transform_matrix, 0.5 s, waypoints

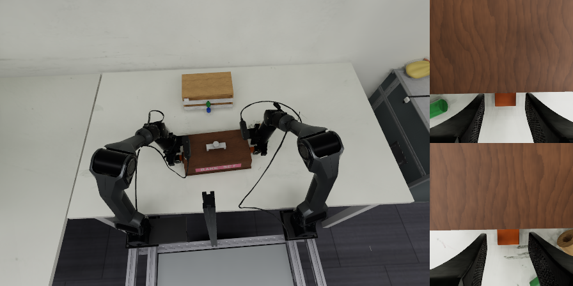R 312 -164 34, -3 20 -98, 100 7 -2, 43. L 289 169 35, 0 -21 -98, -100 -5 1, 43. Camera -171 18 954, 49 -1 -87, -5 -100 -1
right matrix: -0.066 0.997 -0.032 0.312 0.977 0.071 0.202 -0.164 0.204 -0.018 -0.979 0.034; gripper: 0.043
left matrix: 0.051 -0.999 0.005 0.289 -0.977 -0.051 -0.209 0.169 0.209 0.006 -0.978 0.035; gripper: 0.043

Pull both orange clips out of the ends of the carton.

right matrix: -0.065 0.998 -0.020 0.311 0.977 0.068 0.200 -0.164 0.201 -0.007 -0.980 0.026; gripper: 0.041
left matrix: 0.057 -0.998 0.012 0.287 -0.977 -0.058 -0.206 0.169 0.206 0.000 -0.979 0.026; gripper: 0.042
